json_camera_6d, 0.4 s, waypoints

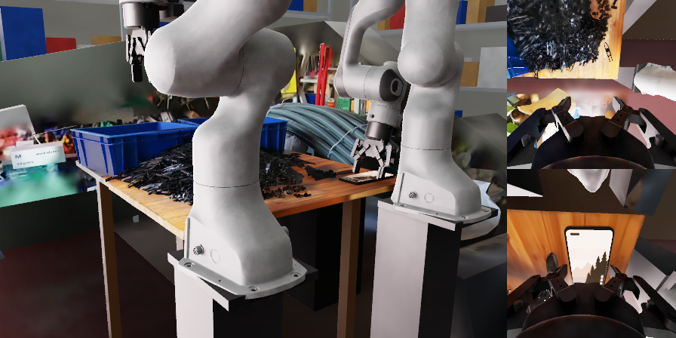R 341 16 1359, -24 97 8, 57 20 -80, 85. L -236 -196 995, 1 98 22, 58 17 -79, 85. Camera 337, 0 -97 -23
{"right": {"position": [0.341, 0.016, 1.359], "rotation": [0.789, 0.146, 0.597, 0.567, 0.202, -0.799], "gripper": 0.085}, "left": {"position": [-0.236, -0.196, 0.995], "rotation": [0.813, -0.135, 0.567, 0.582, 0.175, -0.794], "gripper": 0.085}}

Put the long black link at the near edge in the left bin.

{"right": {"position": [0.346, -0.031, 1.354], "rotation": [0.771, 0.131, 0.623, 0.596, 0.197, -0.779], "gripper": 0.045}, "left": {"position": [-0.191, -0.143, 1.012], "rotation": [0.752, -0.135, 0.645, 0.659, 0.154, -0.736], "gripper": 0.036}}
